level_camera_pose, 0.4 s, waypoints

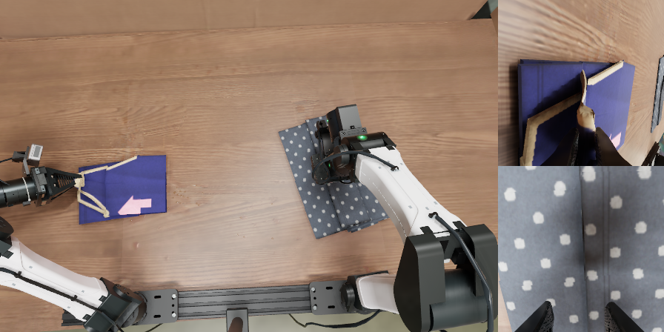R 190 771 233, -6 99 15, 98 3 19, 33. L -418 773 210, 74 55 39, 55 -83 13, 12. Camera 828, 0 95 30, 100 0 0
R547693308494599515598503519033 L395693303574555539555417513012

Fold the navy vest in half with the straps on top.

R548693308497599516599501517034 L392693304571558539560420510000
